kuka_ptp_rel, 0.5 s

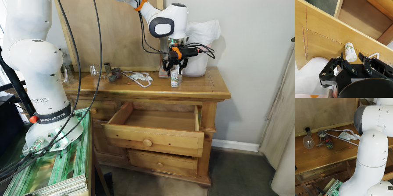R joints 39 22 -31 -116 36 136 -96, 600 138 77, 4 26 -97, -99 16 0, 64. Camera 218 -586 349, 24 86 -46, 94 -32 -10

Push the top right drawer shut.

PTP_REL {A1 -1.29, A2 -8.41, A3 -2.64, A4 -4.74, A5 -1.25, A6 -4.63, A7 1.34}
GRIP(70.2)
